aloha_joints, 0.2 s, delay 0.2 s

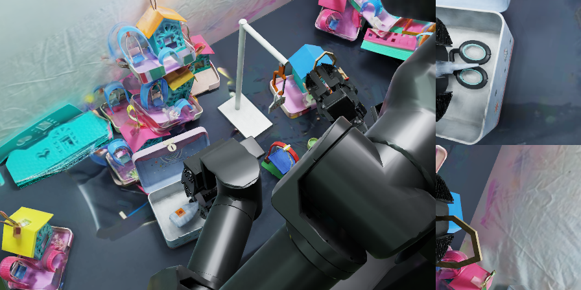R joints 20 -25 47 -110 -1 17 -74, 304 -187 140, 89 -41 -21, -27 -82 50, 6. L joints -14 49 -63 -120 -52 54 -70, 291 223 45, 13 5 -99, -98 17 -12, 18. Camera -22 469 1084, 33 -33 -89, -70 -71 0
[-0.243, 0.863, -1.094, -2.086, -0.908, 0.949, -1.217, 0.22, 0.354, -0.435, 0.812, -1.915, -0.020, 0.289, -1.295, 0.07]

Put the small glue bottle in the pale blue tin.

[-0.233, 0.851, -1.089, -2.057, -0.893, 0.931, -1.175, 0.00, 0.354, -0.435, 0.812, -1.915, -0.020, 0.289, -1.295, 0.00]
